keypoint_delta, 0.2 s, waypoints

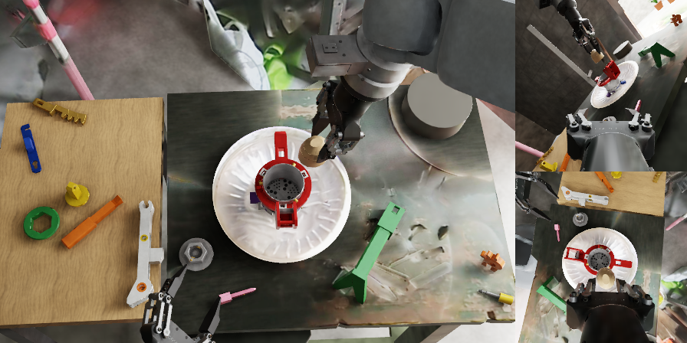R 88 813 434, -25 97 -2, -16 -2 99, 40. L -81 889 247, 37 25 89, 59 68 -44, 76. Camera 959, 0 90 44, 100 0 0

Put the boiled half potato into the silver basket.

R482505491503501504498501493 L500500500497497502503503498
